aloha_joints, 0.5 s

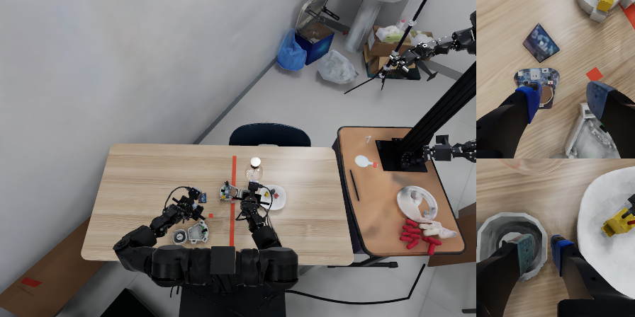R joints 23 1 -29 51 24 -31 -26, 390 -100 31, 63 -12 -76, -18 -98 1, 14. L joints -25 -53 57 93 -53 5 35, 310 149 95, 48 -29 -83, -52 -85 0, 40. Camera -127 -34 1291, 49 1 -87, 2 -100 1
[-0.441, -0.927, 0.993, 1.630, -0.926, 0.084, 0.610, 0.44, 0.399, 0.014, -0.510, 0.892, 0.423, -0.544, -0.449, 0.15]

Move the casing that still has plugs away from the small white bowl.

[-0.441, -0.927, 0.993, 1.630, -0.926, 0.084, 0.610, 0.44, 0.412, -0.002, -0.501, 0.824, 0.435, -0.523, -0.412, 0.00]
